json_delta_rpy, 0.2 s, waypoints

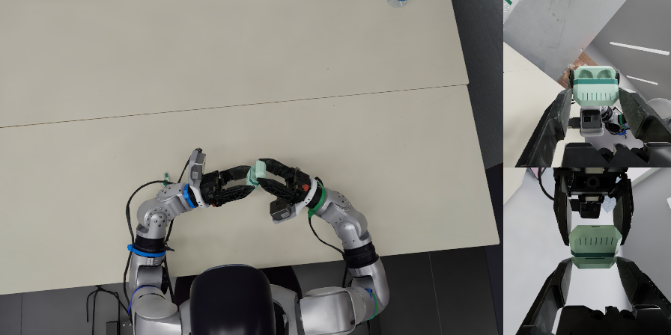R 270 -68 207, 46 81 37, -75 13 65, 52. L 259 -41 189, 10 -95 30, -74 13 66, 53. Camera 91 -23 1089, 21 -3 -98, -11 -99 0

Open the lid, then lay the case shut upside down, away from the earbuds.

{"right": {"position": {"x": 0.5, "y": 2.1, "z": 0.3}, "rotation": {"roll": -6.5, "pitch": 2.2, "yaw": 6.3}, "grip": 0.36}, "left": {"position": {"x": 2.2, "y": 2.2, "z": 1.4}, "rotation": {"roll": 5.6, "pitch": 0.6, "yaw": -5.9}, "grip": 0.37}}
